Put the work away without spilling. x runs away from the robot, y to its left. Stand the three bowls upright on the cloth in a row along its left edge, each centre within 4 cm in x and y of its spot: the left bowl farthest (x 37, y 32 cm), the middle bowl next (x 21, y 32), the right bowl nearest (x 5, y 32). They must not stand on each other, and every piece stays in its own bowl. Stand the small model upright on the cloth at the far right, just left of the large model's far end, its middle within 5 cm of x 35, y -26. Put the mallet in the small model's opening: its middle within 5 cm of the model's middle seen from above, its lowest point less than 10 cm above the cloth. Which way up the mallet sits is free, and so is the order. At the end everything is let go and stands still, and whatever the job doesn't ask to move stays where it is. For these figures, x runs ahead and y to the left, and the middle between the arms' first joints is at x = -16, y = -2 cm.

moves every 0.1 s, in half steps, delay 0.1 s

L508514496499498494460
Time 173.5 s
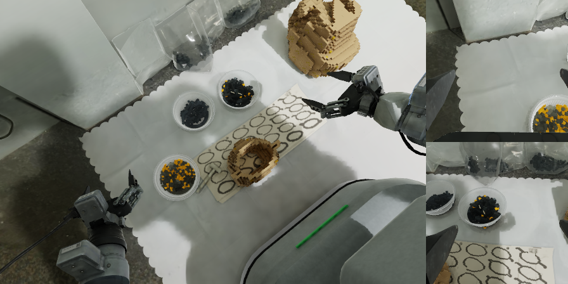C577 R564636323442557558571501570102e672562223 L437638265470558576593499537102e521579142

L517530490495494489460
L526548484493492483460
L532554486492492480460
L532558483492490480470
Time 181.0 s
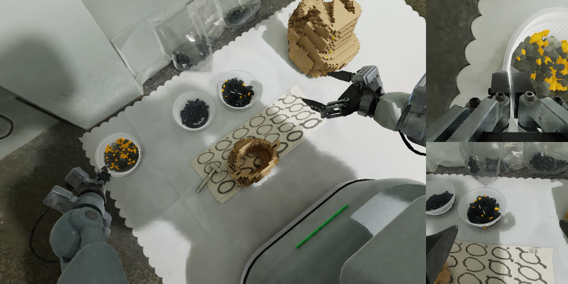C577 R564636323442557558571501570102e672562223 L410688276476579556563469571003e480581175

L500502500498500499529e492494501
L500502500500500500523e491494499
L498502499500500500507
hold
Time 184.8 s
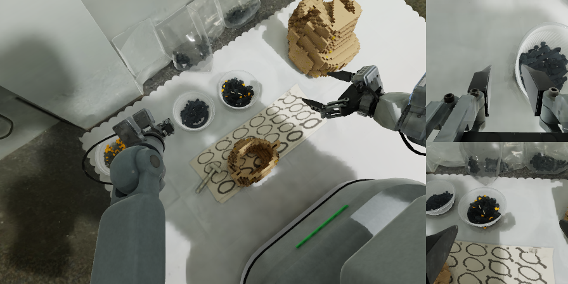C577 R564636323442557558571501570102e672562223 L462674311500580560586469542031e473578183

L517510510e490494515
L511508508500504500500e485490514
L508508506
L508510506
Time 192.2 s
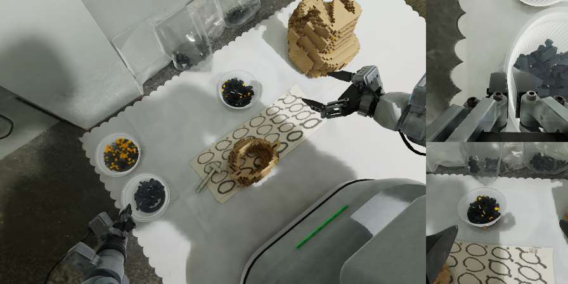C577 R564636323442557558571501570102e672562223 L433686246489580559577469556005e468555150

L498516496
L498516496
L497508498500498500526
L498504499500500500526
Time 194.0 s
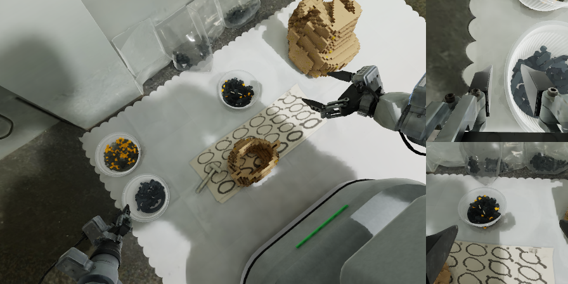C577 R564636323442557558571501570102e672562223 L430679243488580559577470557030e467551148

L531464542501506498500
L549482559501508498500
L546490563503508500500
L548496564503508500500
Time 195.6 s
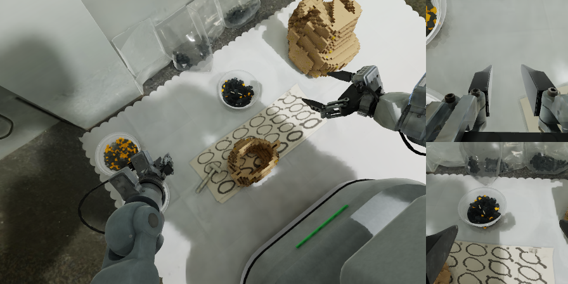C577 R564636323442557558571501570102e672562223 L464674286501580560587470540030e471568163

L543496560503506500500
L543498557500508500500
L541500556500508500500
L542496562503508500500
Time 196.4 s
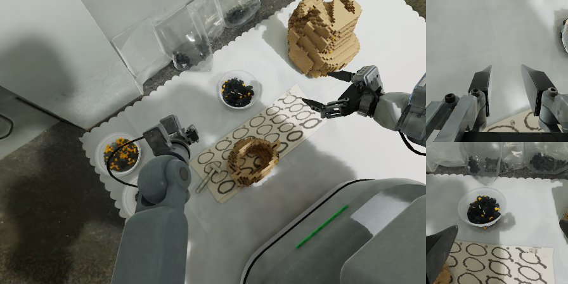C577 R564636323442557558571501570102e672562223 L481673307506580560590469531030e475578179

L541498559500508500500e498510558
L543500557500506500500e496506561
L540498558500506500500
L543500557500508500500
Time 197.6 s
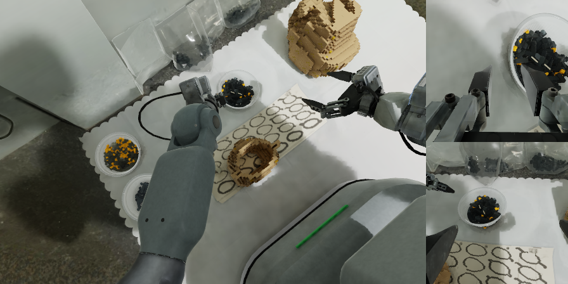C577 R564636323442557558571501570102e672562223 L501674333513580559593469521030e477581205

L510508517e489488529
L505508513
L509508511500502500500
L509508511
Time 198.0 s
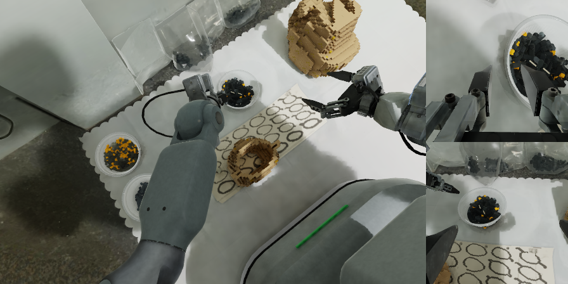C577 R564636323442557558571501570102e672562223 L502675335514580559593469520030e476581208

L505506513
L503504510500502500500e492490519
L504500505e490490515
L498498503
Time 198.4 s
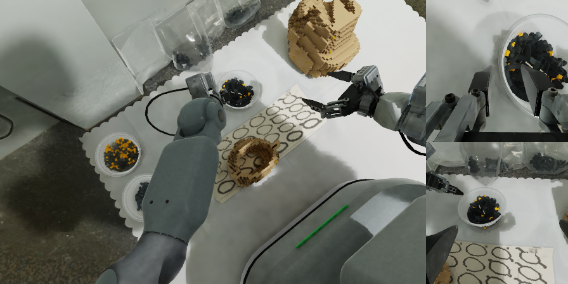C577 R564636323442557558571501570102e672562223 L504676337515580559593469519030e476580211

hold
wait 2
L499516512
L500534520
L503550524
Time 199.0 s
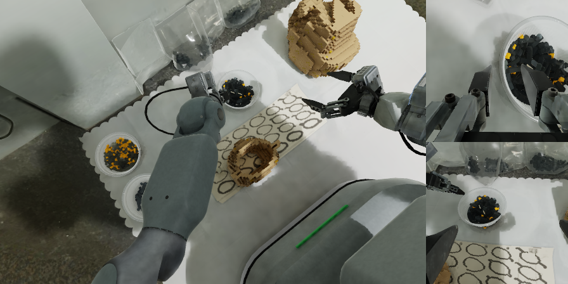C577 R564636323442557558571501570102e672562223 L504679339515579559593469518030e478580214

L502554521
L499538512
L497526505
L499522509
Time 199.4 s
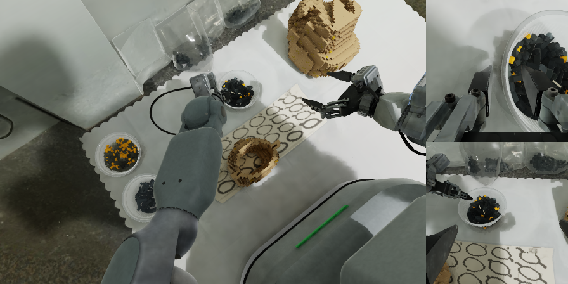C577 R564636323442557558571501570102e672562223 L505686342515580559593469519030e482582220

L504514508500500500470
L502506501500500500470
L498502499500500500481
hold
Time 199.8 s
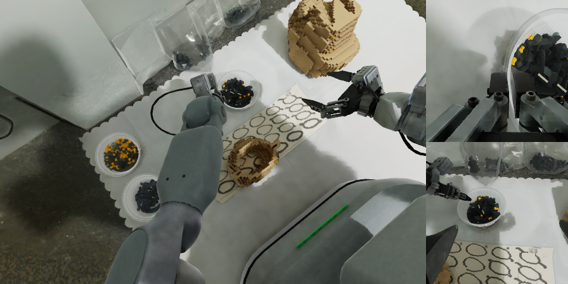C577 R564636323442557558571501570102e672562223 L505689343515579559593469519005e483582222

hold
hold
L498488499
L498476499
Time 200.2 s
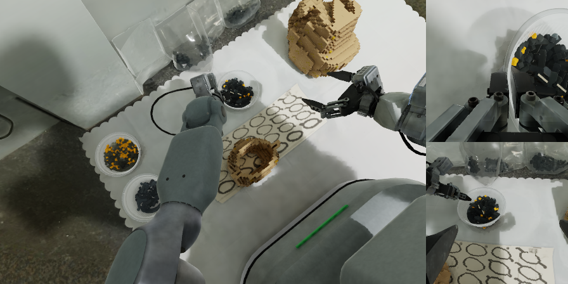C577 R564636323442557558571501570102e672562223 L505689342514580558593469519005e482582221

L502458504
L507446507
L506460509
L505480511e489492505
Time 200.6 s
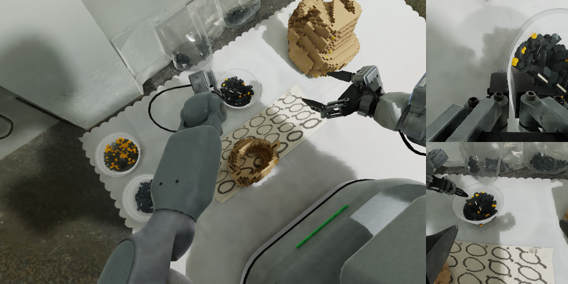C577 R564636323442557558571501570102e672562223 L505682342514580558593469519005e480581219

L504494505e494494505
L500496503
hold
L502496504
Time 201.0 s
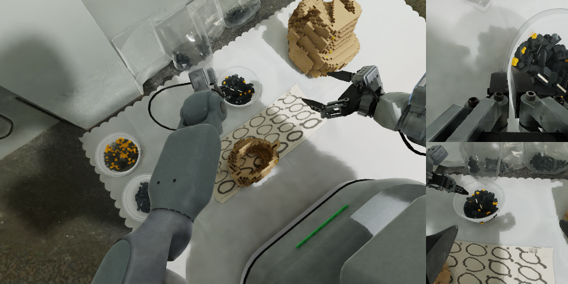C577 R564636323442557558571501570102e672562223 L505681343515580559593469519005e479580219

L500496503
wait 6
L485500490
L471500479500498500497
L452502463
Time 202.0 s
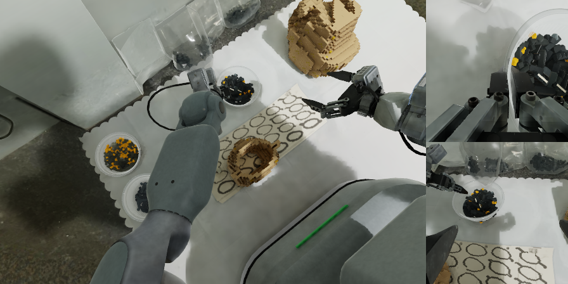C577 R564636323442557558571501570102e673562223 L502681341514580559593469519005e477579217

Re511496515 L450502457500496500497
Re514496518 L448504453
L451502455500496500497
L452500451
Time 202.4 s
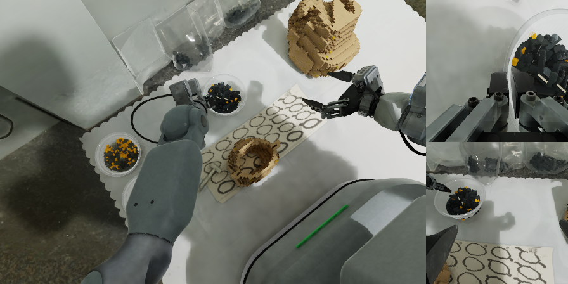C577 R564636323442557558571500570102e674562224 L492681334512580559593470522005e472577210

L454500447500496497497
L459502444498496499497
L463502442500496500497
L471502437501496498497
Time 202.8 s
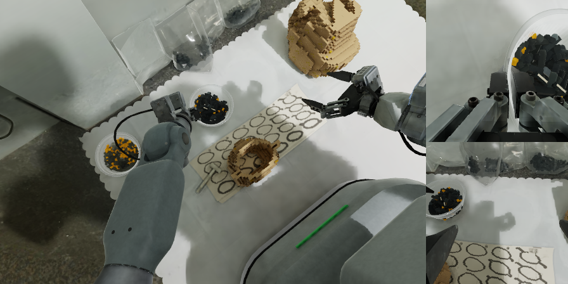C577 R564636323442557558571501570102e674562225 L480680322510580560592470525005e467574199

Re508498513 L472504433500496497497
Re508498513 L479502433498496499497
L483500431
L491502430501496498497
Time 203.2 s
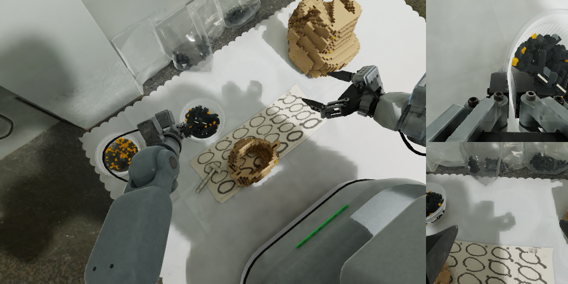C577 R564636323442557558571501570102e675561226 L474680308508580560591470528005e464570188

L493502427e502488435
L502504425498496499497e505488435
L503502424
L506500426501496498497
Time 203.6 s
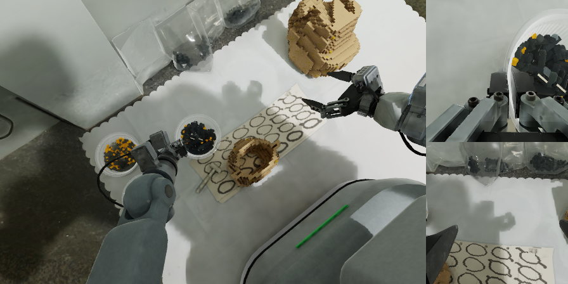C577 R564636323442557558571501570102e675561226 L472681294506580560590470531005e464566176

L509502425
R490504493500490497460 L513504423498498499497
R482508484499480494460 L512502425498496499497
R473514476500470493460 L510502424
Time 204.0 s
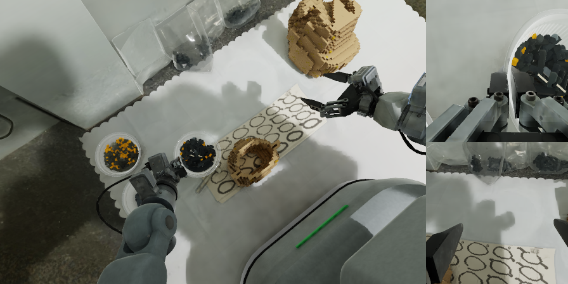C577 R562636322439558554566500575073e677561231 L472680279504579561589470534005e463561165

R468518470500464490466 L511504422498498499497
R466520468498462489478 L510504421498496499497
R463518469500462490488 L514504422e508474454
R465518470501464488500 L511506422500498497497e509472457
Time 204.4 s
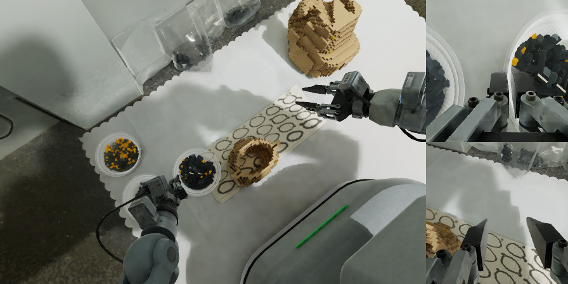C577 R555639315431562537544496590040e680562244 L472680264503580560588470536005e463554157

R465520470500464490500 L506504423500496497497
R463518469500462490500 L501504422
R467520471499462487500 L503502424498496499497
R465518470500462490500 L500504421
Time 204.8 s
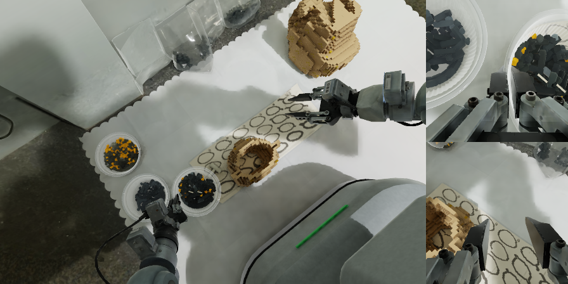C577 R548643309429567520522494597039e680564258 L471680252501579561587469538005e463549151

R465518473500462490500 L501506420498498499497
R468520470498462489500 L493506421498496499497
R465518473500462490500 L489506419
R465518473500464490500 L480506422497496500497
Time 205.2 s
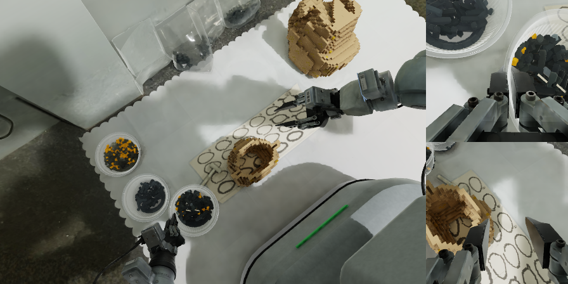C577 R540646302432573497490495599039e674568276 L469680236500579561586469541005e463541146

R467520474501464488500 L473506421
R465520473501462488500e447518578 L468506428498496499497
R467518474500464490500 L464508430
R482512487500478493500 L477506454
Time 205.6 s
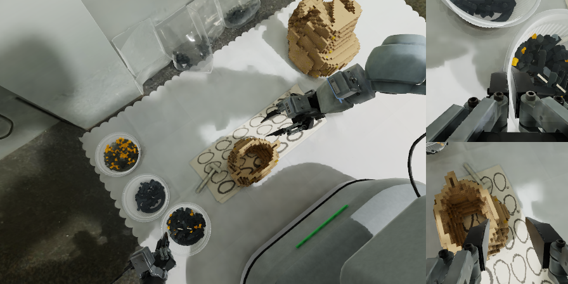C577 R533650295440578480464496593039e665572289 L462680223498579561585469543005e462536144

R482512487499482494500 L482512460497498500497
R481516482499478494500 L483514466e510504490
R477514484499480494500 L480518459e510506490
R487510491501486496500 L485512470498498499497
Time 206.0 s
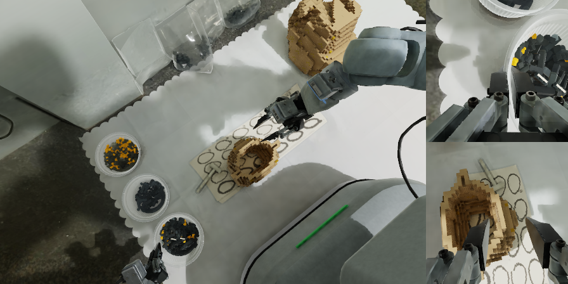C577 R530652293446579473453498588039e658574296 L459682218497579561584469544005e463536143

R490512493501490496500 L493516483
R491516491500490497500 L499520492
R491514491500490497500 L502520494
R495514494500492497500 L497518493
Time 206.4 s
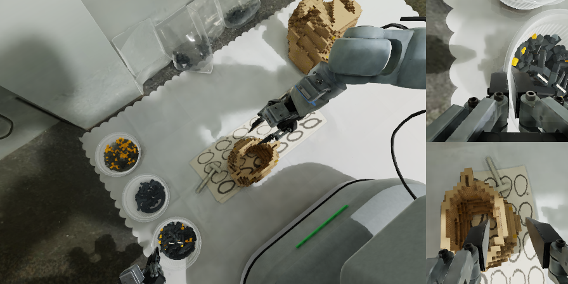C577 R527654291450581469446499584039e653576299 L457685215497580561584469545005e464538143

R493512493500494497500 L499518494
R493514493500494497500 L500518493
R493512493500492497500 L502518494
R495508497 L502512494
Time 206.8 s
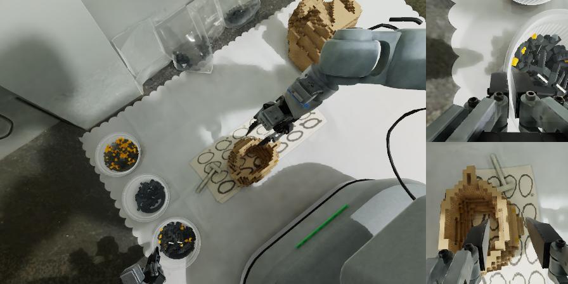C577 R526657289453582466441500581039e650577301 L457688215497579561584469545005e465540143

R498504499 L503506495500500500527
L503502495500500500527
L503504495498500499522
L505504493498500499506
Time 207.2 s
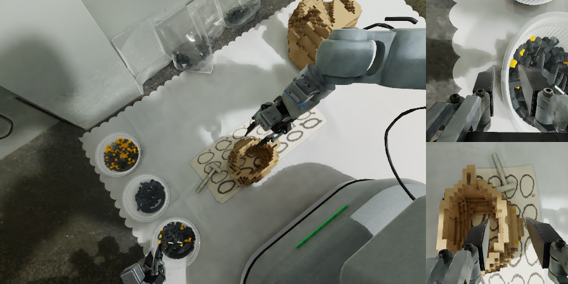C577 R526657290454582466440500580039e648577301 L456688215497579561584469545030e465541143

L503504495
L503502495
L503502495
hold
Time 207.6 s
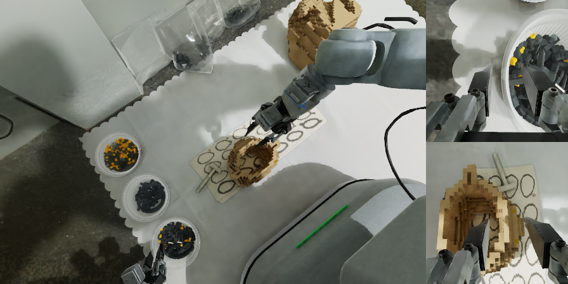C577 R526657289454582466440500580039e648578301 L457689214497579561584469545030e465541143

hold
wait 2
R498518496 L497486498
R495534494 L491470496
R493552493 L485452494
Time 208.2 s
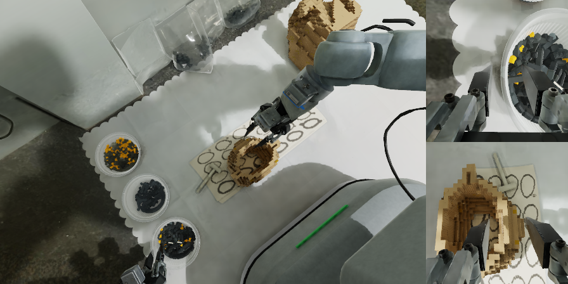C577 R525660289454582465440500580039e647579301 L456686213497580560584469545030e464538143

R493560493 L485442497
R495552494 L489438492500500500540
R498536496 L494442488500500500540
R499518502 L499464492500502500540
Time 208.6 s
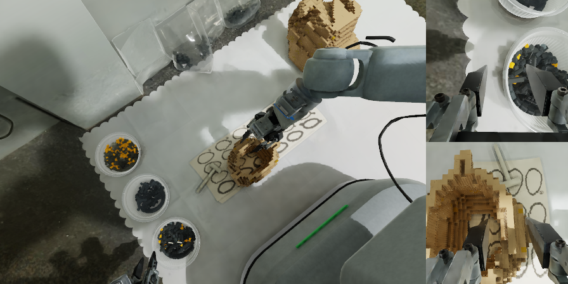C577 R523669287454582465440500580039e644581298 L453674210496580560584470546060e461528143

R499506502500502500461 L503488500500502500540
R499502502500502500461 L505498503503500500531
R499500502500502500473 L502500501500500500518
R500500503500502500493 L503502500500500500506
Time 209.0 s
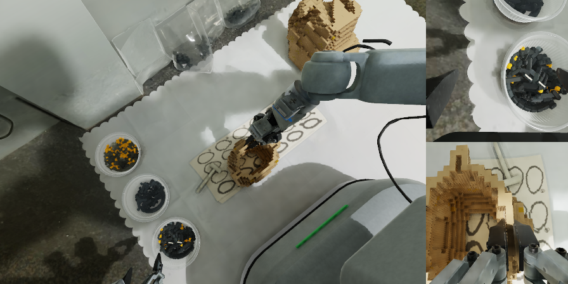C577 R523670287454582465440500580007e644582298 L453673210497580560584469545101e460525143

R500500503500500500495
R499500502500500500495
R499500502500500500495
R499492502 L500486490
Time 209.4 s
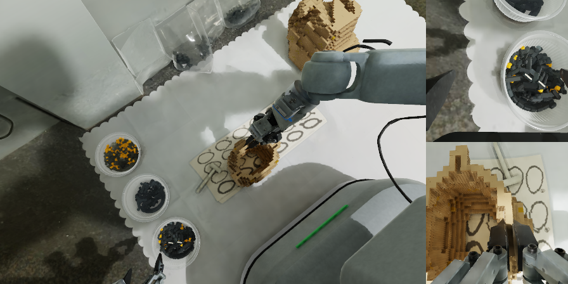C577 R523670287454582465441501580007e644582298 L453673210497580560584469545101e460524143

R499486502 L501474481
R499482502 L501472478
R496480502 L506478485
R494476501 L505488493
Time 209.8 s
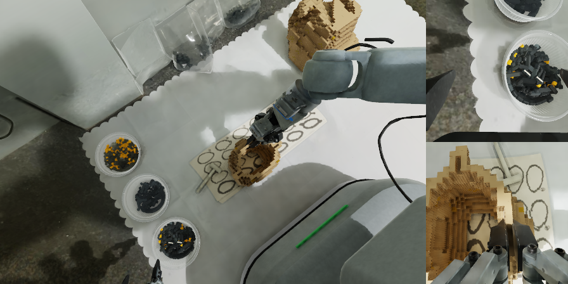C577 R524669287454582466441501581007e644581298 L453668207496580560584470545101e459520143

R494476501 L504498498
R494476501
R494476501
R494474501e505502493
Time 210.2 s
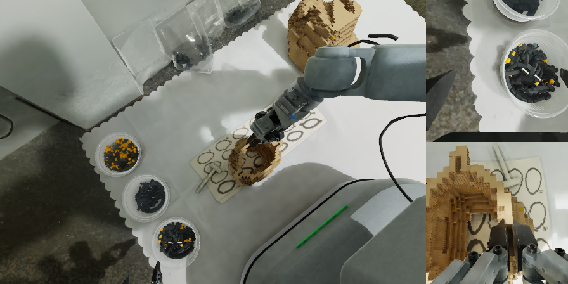C577 R524666287454582466441501581007e645581299 L453668207497580560584469545101e459519143

R494476501e503502492
R492482497
R495490494
R495492497
